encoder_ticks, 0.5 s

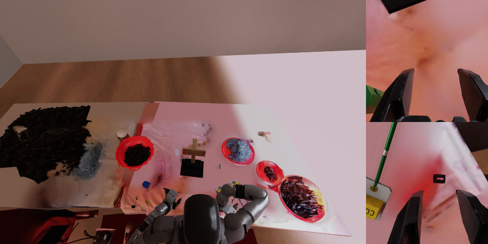R joints -72 -61 84 -32 -49 -58 54, 139 -128 46, -2 -3 -100, -79 61 0, 35. L joints 18 45 -16 -37 -27 29 -5, 199 102 28, 64 -49 -59, -59 -81 2, 45. Camera -116 58 1077, 65 3 -76, 6 -100 1
1228,1354,3002,1686,1485,1387,2658,35,2258,2564,1866,1628,1736,2382,1996,45

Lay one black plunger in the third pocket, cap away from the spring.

1334,1381,3007,1703,1315,1429,2612,36,2258,2564,1866,1628,1736,2382,1996,46
